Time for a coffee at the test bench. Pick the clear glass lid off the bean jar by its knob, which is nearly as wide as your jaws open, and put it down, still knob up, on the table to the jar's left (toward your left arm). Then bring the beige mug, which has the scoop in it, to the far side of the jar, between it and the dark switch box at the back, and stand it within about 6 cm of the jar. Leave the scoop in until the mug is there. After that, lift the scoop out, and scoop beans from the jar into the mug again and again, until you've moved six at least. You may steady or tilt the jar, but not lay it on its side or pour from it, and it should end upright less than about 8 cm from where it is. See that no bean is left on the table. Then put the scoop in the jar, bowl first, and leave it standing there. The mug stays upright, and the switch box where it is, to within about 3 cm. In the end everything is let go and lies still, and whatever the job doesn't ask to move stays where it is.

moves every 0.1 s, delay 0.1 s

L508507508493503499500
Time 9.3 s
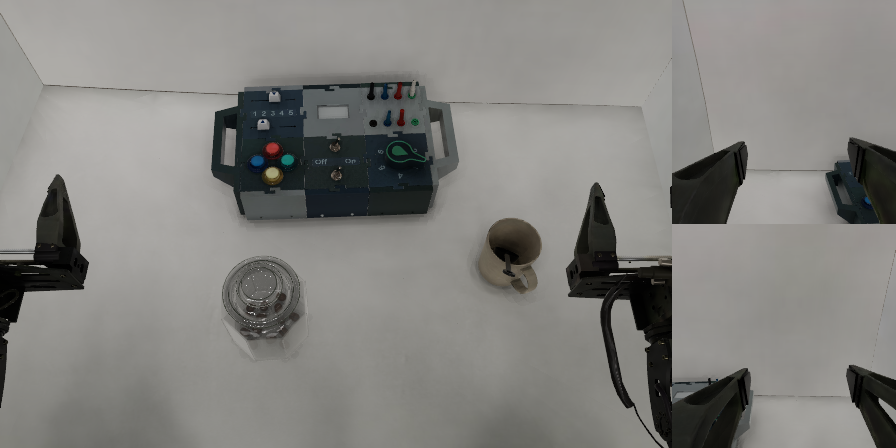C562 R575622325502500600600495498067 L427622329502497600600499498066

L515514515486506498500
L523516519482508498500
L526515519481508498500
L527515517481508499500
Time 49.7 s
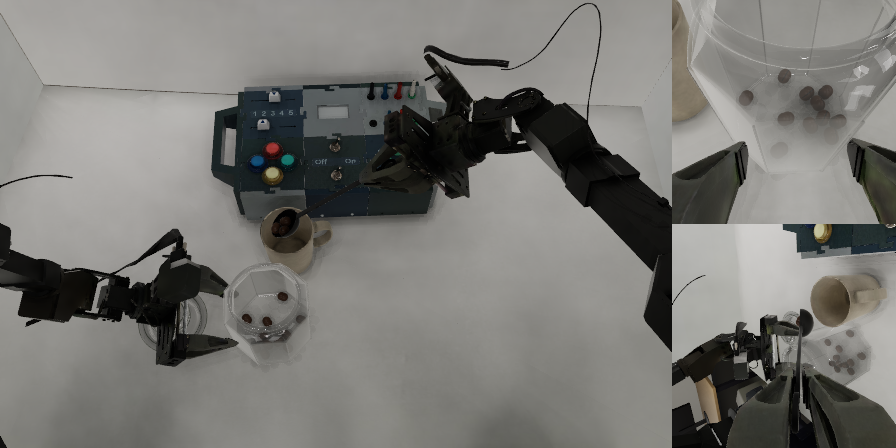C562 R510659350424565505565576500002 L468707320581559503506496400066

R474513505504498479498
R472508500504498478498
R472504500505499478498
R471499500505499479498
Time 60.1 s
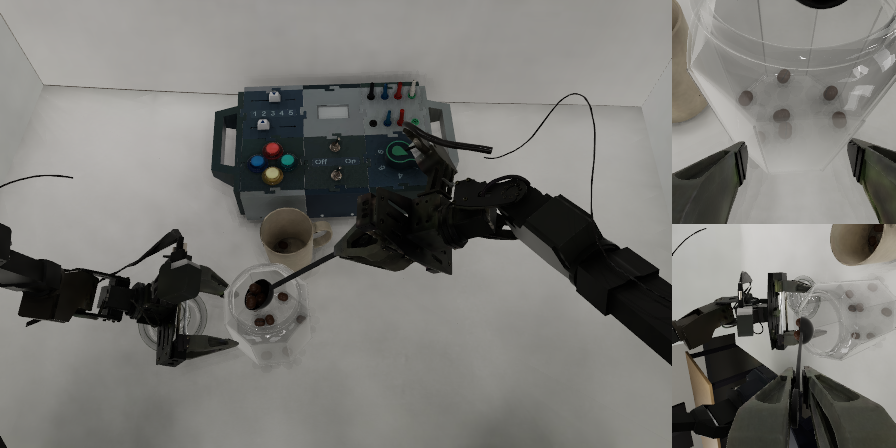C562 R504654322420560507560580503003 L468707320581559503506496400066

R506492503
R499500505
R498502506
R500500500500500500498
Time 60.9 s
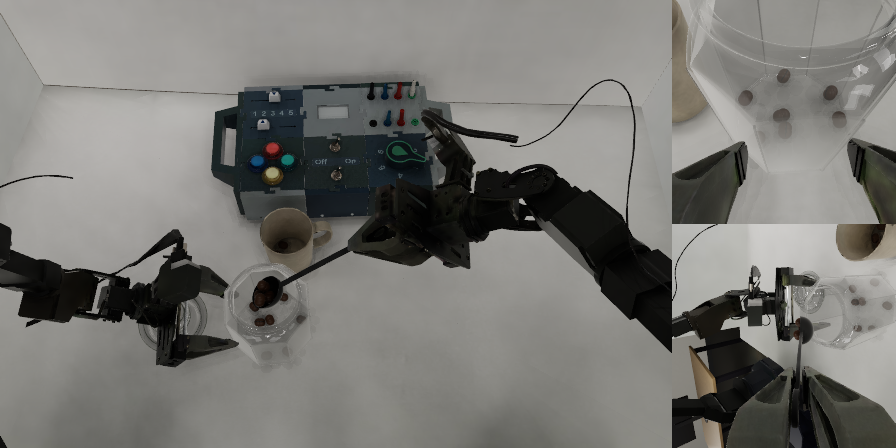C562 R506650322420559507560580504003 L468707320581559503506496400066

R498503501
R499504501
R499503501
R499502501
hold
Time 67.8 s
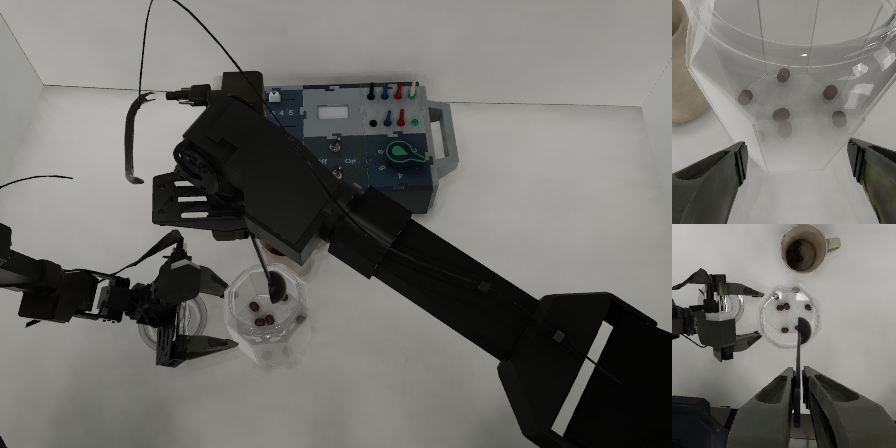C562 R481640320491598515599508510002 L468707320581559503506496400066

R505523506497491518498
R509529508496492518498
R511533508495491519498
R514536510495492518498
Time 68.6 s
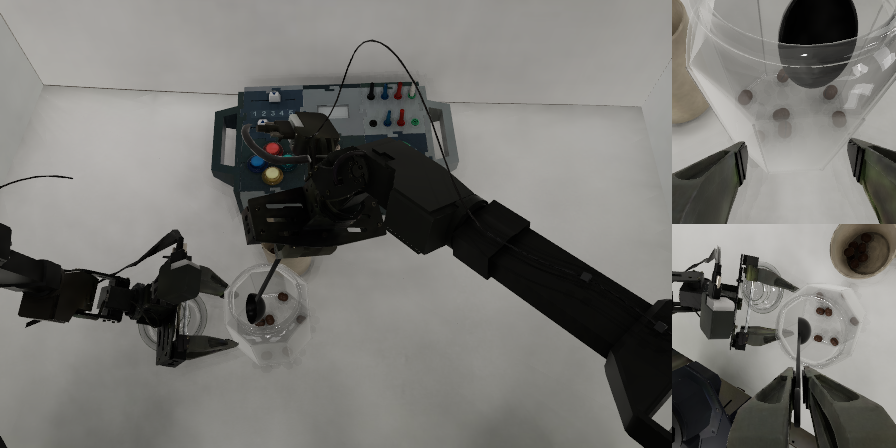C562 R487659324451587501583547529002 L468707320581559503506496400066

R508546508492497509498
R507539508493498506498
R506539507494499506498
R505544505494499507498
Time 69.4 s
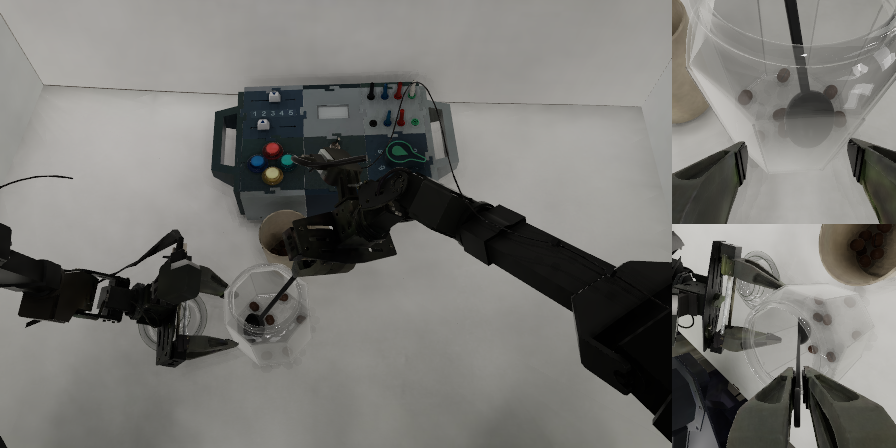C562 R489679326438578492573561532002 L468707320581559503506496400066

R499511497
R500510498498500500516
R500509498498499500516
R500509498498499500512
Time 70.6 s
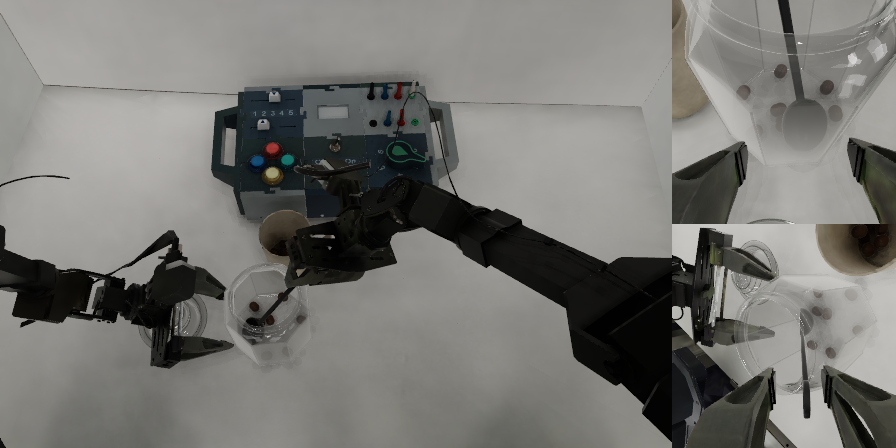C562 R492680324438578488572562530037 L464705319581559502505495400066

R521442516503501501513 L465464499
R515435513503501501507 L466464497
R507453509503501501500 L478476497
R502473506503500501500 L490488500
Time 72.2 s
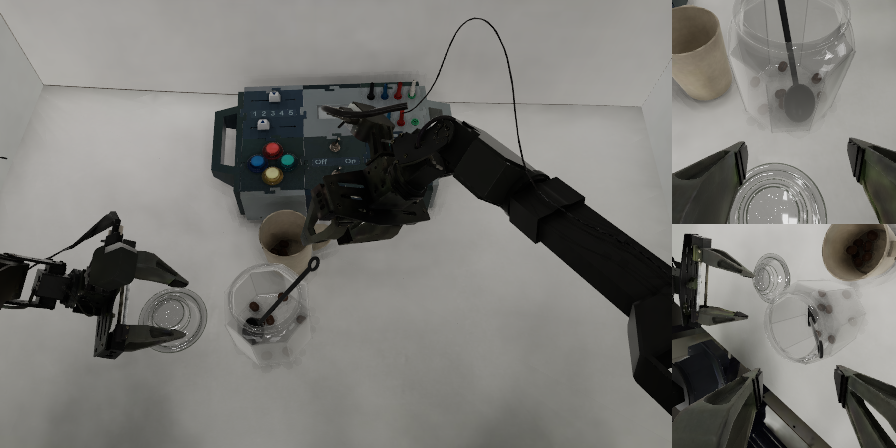C562 R498661329438578490572562531049 L452693319581558503506496400066

hold
hold
hold
hold
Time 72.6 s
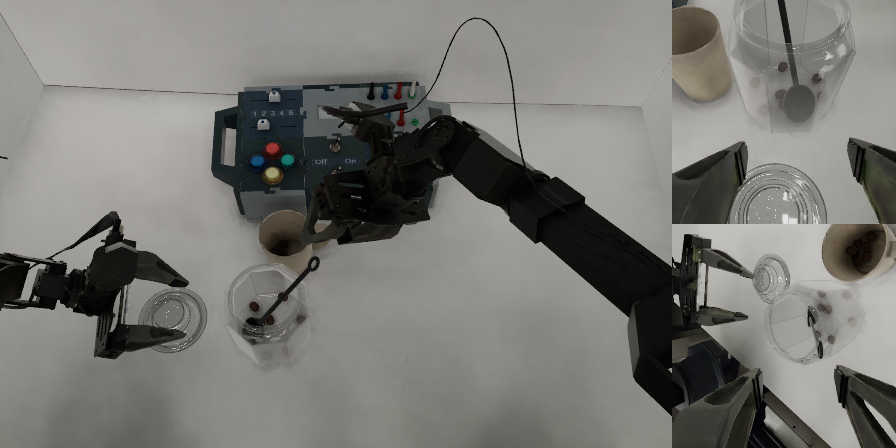C562 R498661329438578490573562530049 L453693319581558503506496400066

hold
hold
hold
hold
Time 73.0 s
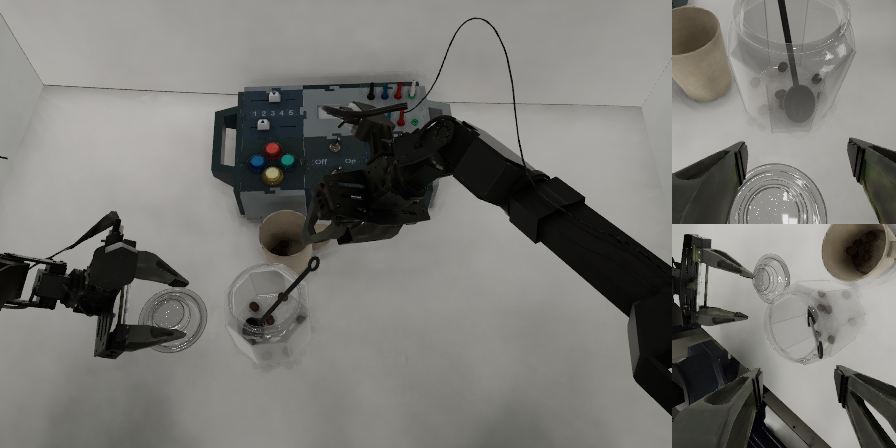C562 R498661329438578490573562530049 L453693319581558503506496400066

done
